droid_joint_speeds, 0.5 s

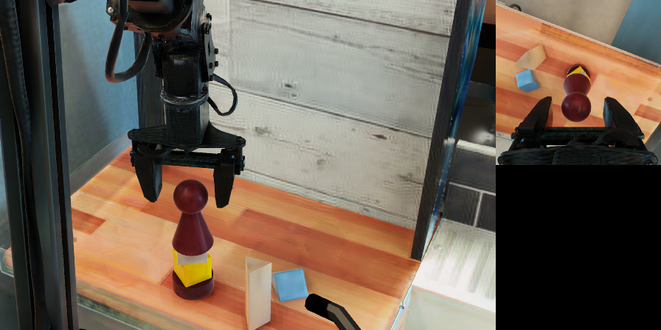R joints 23 14 21 2 53 -1, 287 122 124, 0 1 -100, -38 92 1, 55. Camera -142 -185 513, 71 41 -57, 50 -87 0

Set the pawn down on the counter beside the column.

[-0.01, 0.04, -0.01, 0.02, -0.04, -0.02, 0.00]
